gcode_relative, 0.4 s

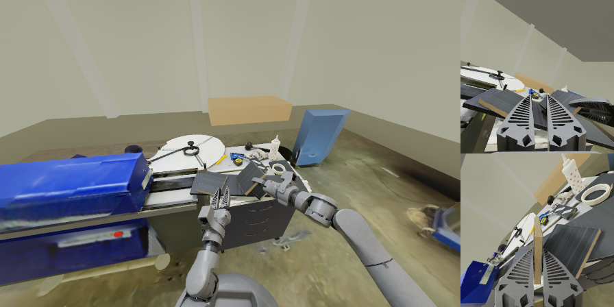R 565 -104 154, 77 47 -44, 2 -71 -70, 21. L 490 66 160, 99 -11 0, -10 -91 39, 36. Base. Camera 55 23 682, 82 2 -57, 3 -100 1

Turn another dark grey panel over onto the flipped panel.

T1 G91 G1 X18.7 Y57.4 Z48.4 A-27.8 B-4.9 C-2.1 S0.0
T2 G91 G1 X6.8 Y-30.8 Z9.3 A16.5 B-1.7 C2.0 S41.2
